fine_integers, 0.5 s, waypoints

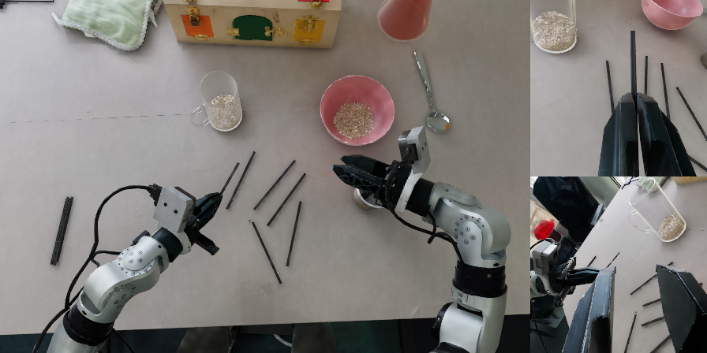R 341 -103 180, 41 89 -20, 56 -42 -71, 27. L 299 95 102, 71 -55 -44, -50 -83 24, 3. Camera 158 2 860, 23 2 -97, 4 -100 -1
34138,-10285,17959,-18320,-3011,-8457,2676,29870,9482,10161,22786,-4594,12972,270

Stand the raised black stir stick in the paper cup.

33659,-4981,18950,-17393,-1963,-6052,2778,28921,6381,15321,21090,-4260,13380,0
